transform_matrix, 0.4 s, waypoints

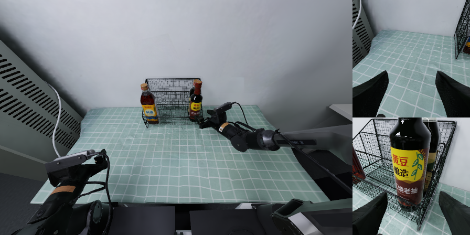R 393 -114 153, 85 45 -27, 47 -88 1, 80. L 170 349 162, 88 29 -39, 30 -95 -3, 69. Camera 18 17 530, 69 2 -73, 0 -100 -2
right matrix: 0.227 0.475 0.850 0.393 0.137 -0.880 0.455 -0.114 0.964 0.013 -0.265 0.153; gripper: 0.080
left matrix: 0.379 0.301 0.875 0.170 0.092 -0.953 0.288 0.349 0.921 -0.029 -0.389 0.162; gripper: 0.069

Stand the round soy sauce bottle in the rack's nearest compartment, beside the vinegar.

right matrix: 0.102 0.478 0.872 0.356 0.054 -0.878 0.475 -0.130 0.993 -0.001 -0.116 0.207
left matrix: 0.378 0.302 0.875 0.170 0.091 -0.953 0.289 0.350 0.921 -0.030 -0.388 0.162; gripper: 0.070
